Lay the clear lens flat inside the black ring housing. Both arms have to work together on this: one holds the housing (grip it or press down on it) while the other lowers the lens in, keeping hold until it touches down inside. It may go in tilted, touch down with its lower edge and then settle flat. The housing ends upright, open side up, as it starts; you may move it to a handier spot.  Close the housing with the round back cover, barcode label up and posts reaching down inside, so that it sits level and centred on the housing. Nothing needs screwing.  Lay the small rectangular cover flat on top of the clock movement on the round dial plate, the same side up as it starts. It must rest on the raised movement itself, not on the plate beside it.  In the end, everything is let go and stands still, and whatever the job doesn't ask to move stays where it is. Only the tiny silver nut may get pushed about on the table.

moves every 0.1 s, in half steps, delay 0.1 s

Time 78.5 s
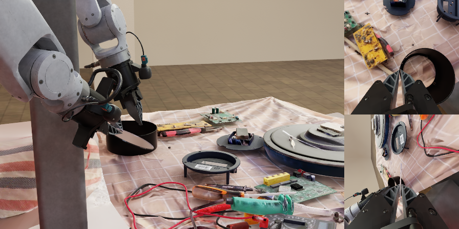C517 R473584493536563569468578445002e422480417 L478601549534594497478505403004e424483595

R503474570503444494500
R508486587503446494500
R509492579505460497500
R515494558505474495500
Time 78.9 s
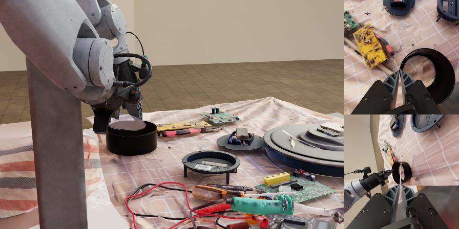C517 R472581508510561579491579440002e432483414 L478601549534594497478505403004e424483595

R506498530502486498500
R506496513
R501498504
R499498504
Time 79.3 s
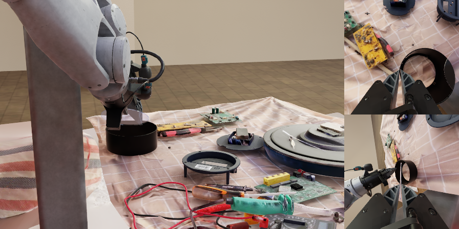C517 R473581511506561579495580440002e436485417 L478601549534594497478505403004e424483595

R499498504
R499498504
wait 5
R501504506
R502508511
R504518523
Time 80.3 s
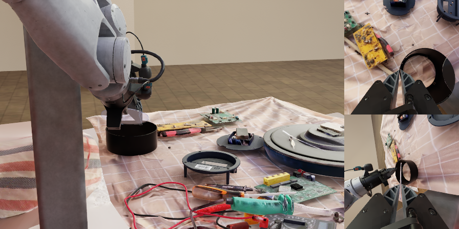C517 R473581512506560580495580440002e437486418 L478601549534594497478505403004e424483595

R505524536
R506528544
R506528544
R505530546
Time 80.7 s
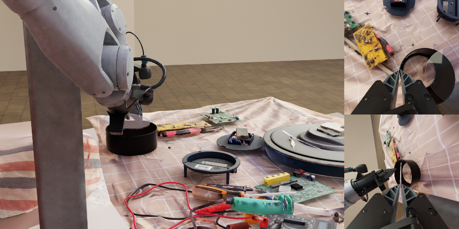C517 R473587520505560579495580440002e439490425 L478601549534594497478505403004e424483595

R507532548
R506528542
R505522536
R503518525
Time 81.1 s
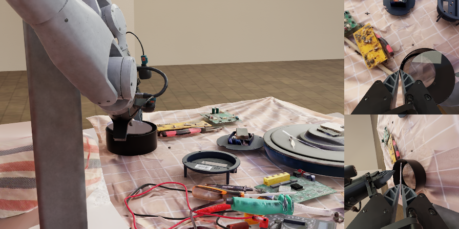C517 R474593527505560580495580440002e442494434 L478601549534594497478505403004e424483595

R502516521
R502516511
R501516504
R500514502
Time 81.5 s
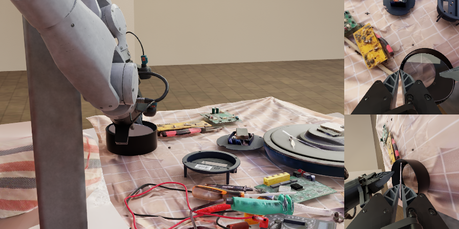C517 R475596530506560580495580440002e443496438 L478601549534594497478505403004e424483595

R500510500
R502504500
hold
hold
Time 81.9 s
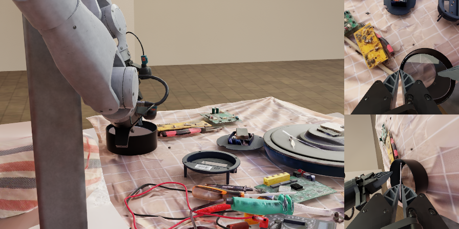C517 R474597530505560580495580440002e444496439 L478601550534594497478505403004e424483595

hold
R500504500
R500506500
R500506500
R502504500
hold
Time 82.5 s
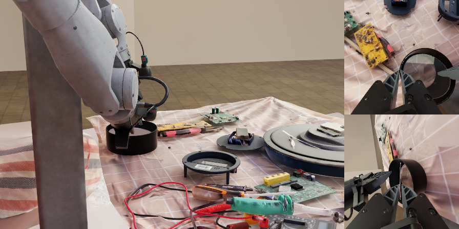C517 R474598530505560580495580440002e445496440 L478601550534594498478506403004e424483595

hold
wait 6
R502500502500500498514
R502500502500500498508
L499500504
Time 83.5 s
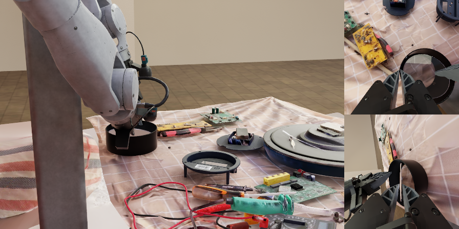C517 R475598530506560580496580440012e445496440 L478601548534594496477504403003e424483595

L498502510
R499498494 L498502508
R498494489 L498500508
R498486479 L499500506
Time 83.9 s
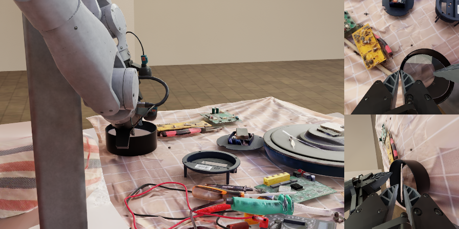C517 R475597530506560580496580440011e444496438 L478601548534594496477505403003e424483595

R498480469 L499502506
R499468461
R498458459
R520460447487494495517 L500500502500500500522
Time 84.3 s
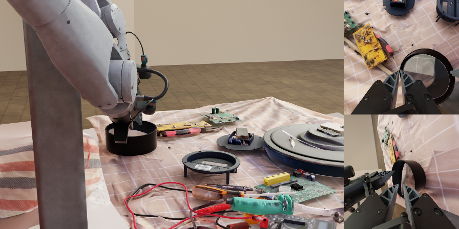C517 R474590524506560580496580440010e442493431 L478601549534594497478505403003e424483595

R542468433476488489517 L500500502500500500522
R577482427467482481510 L500492498500500500515
R592500424459478478500 L501486496
R617504423454476475500 L496462497496504497500
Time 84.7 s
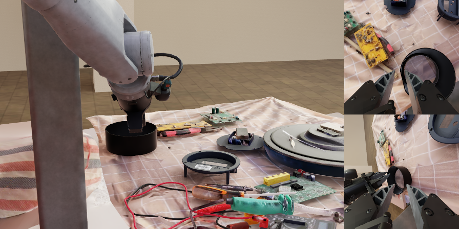C517 R486588510503577564512563423027e445490422 L478600550534594498477506403024e423481597

R621506422450474474500 L490442498495510495500
R620504425452474472500 L460434507490532488500
R613504430456474475500 L431432509485550481500
R609506431456474477500 L409440519485556483500
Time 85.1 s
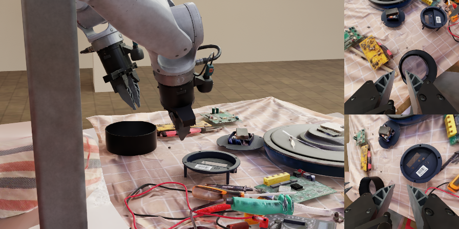C517 R508590494508594534537529412027e457489422 L472587550541589483458502409024e421471606

R609506429454474477500 L409444517483556482500
R580502452467482481500 L431462517489542486500
R552500473482490488500 L451478513493526493500
R521502488493496497500e526494501 L479488504496512497500
